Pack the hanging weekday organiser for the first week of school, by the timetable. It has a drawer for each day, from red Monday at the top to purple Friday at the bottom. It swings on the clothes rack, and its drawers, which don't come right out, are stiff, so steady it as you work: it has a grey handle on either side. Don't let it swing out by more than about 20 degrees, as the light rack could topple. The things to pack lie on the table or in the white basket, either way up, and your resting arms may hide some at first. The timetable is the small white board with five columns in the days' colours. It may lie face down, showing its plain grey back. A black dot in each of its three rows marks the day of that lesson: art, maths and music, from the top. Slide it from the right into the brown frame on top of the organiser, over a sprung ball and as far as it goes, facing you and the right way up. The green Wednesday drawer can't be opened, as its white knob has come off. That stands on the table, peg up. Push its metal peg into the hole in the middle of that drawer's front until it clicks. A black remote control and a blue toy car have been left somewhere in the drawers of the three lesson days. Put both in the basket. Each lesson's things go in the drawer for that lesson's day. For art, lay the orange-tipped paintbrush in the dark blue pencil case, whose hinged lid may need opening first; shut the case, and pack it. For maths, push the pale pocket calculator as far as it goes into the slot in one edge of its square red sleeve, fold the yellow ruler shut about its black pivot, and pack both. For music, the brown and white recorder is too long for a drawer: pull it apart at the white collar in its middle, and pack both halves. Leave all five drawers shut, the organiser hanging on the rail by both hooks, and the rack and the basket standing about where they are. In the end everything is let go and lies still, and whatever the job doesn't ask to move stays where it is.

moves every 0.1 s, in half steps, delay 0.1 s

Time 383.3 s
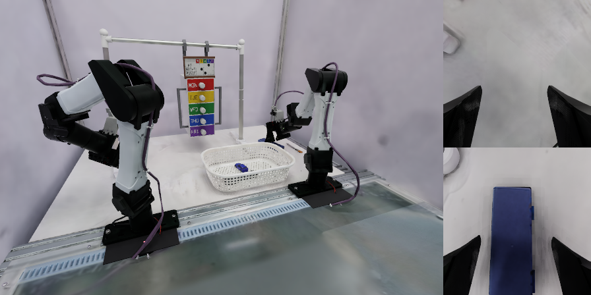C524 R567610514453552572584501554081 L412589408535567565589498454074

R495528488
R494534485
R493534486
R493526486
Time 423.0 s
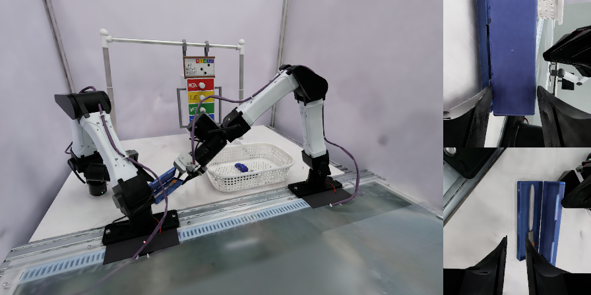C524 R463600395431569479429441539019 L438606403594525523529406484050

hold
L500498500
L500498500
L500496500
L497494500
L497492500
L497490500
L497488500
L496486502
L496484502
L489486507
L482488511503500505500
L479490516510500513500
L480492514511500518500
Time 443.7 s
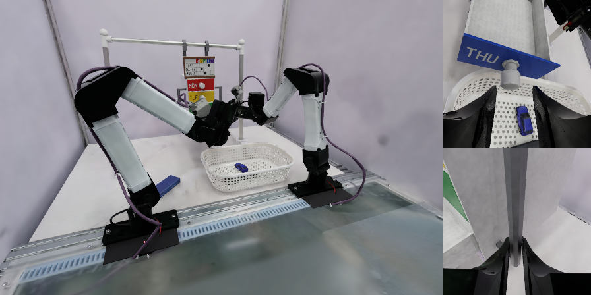C524 R495572503412498547547498588012 L492574438484518597584451523039

R495502490496496502490 L505494454490524518500
R497502495 L488490471488530521500
R498500496 L485500474484538525500
L468528470479544534500
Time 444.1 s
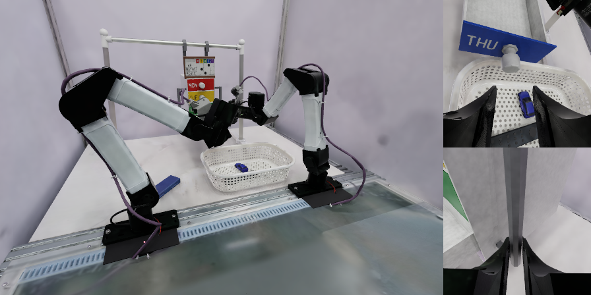C524 R495573503411498546546499589012 L493571432494520598589456514039

L453546466478548539500
L439556461479548537540
L436556459482546534540
L441556458483544533532
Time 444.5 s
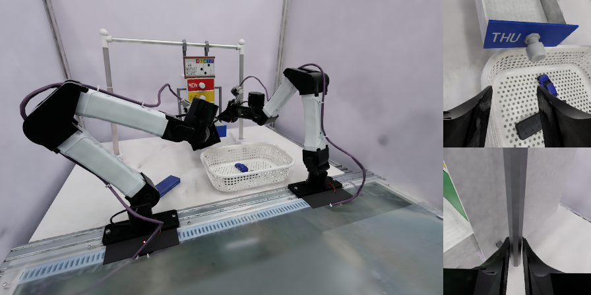C524 R495573503411498546546499589012 L482576428507529595595468502077

L442558457483544533505
L442560457483544533500
L442560457483544530500
L444562455483544530500
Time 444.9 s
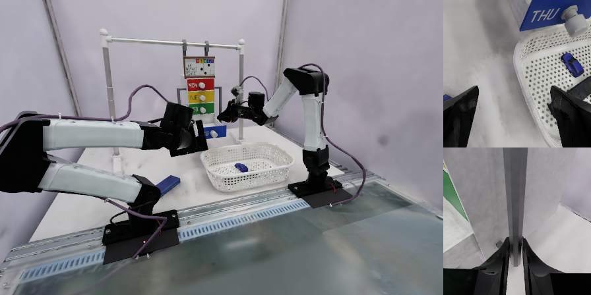C524 R495573503411498546546499589012 L470582423516536592597478491081

L446564452481548529500
L452566449480550530500
L456566447480554527500
L466566445480558527500
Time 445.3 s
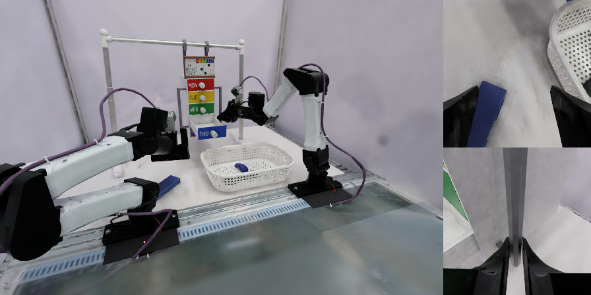C524 R495573502411498546546499589012 L455588419518544588598489485081

L474562447481560523500
L501544456488558514500
L513532463492558509500
L516522472498554506500
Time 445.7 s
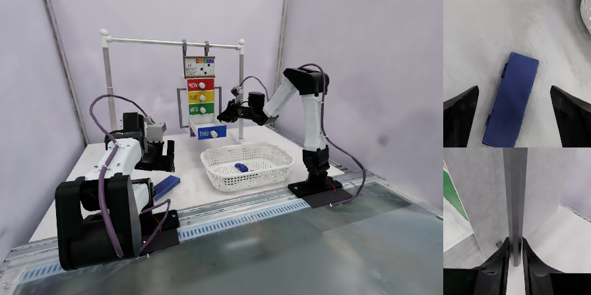C524 R495573502411498546546499589012 L446597413524556579596495474081

L507516477500546506500
L503506484505538507500
L508496491509536505500
L508488496512534505500
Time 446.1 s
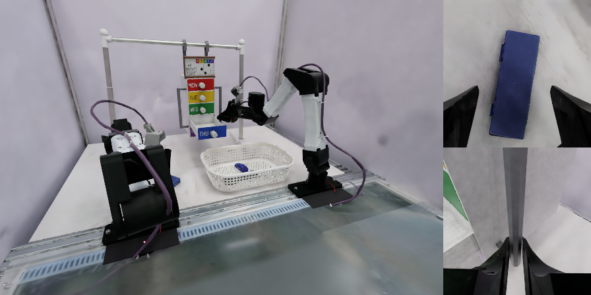C524 R495573502411498546546499589012 L444603409531562572593495464081

L503484500512528505500
L502482501512524505500
L503484503513522503500
L503484503512522502500
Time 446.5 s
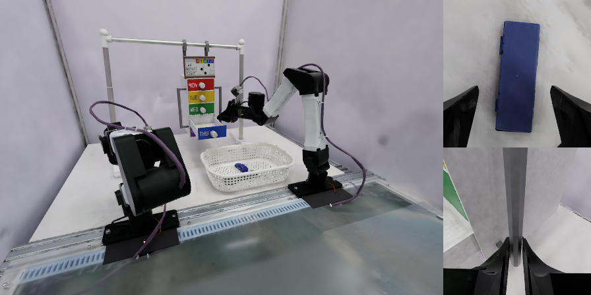C524 R495573502411498546546499589012 L442604407534563569591498458081

L506482505511518499500
L510478506511516499500
L514476509513514498500
L514476509513512498500
